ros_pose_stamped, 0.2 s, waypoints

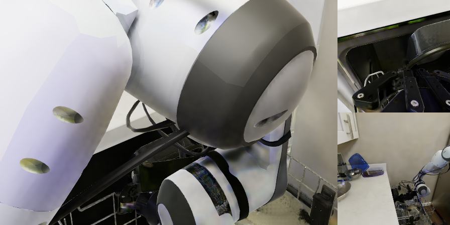R 495 323 -100, 20 94 -29, 95 -26 -18, 5. Camera 52 -270 568, 54 61 -57, 75 -66 0
pose: {position: {x: 0.4949, y: 0.3235, z: -0.0996}, orientation: {x: -0.668, y: -0.447, z: -0.426, w: 0.416}}
gripper: {position: 0.0049}

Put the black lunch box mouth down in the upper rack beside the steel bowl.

pose: {position: {x: 0.4987, y: 0.3248, z: -0.1235}, orientation: {x: -0.662, y: -0.445, z: -0.438, w: 0.414}}
gripper: {position: 0.0003}
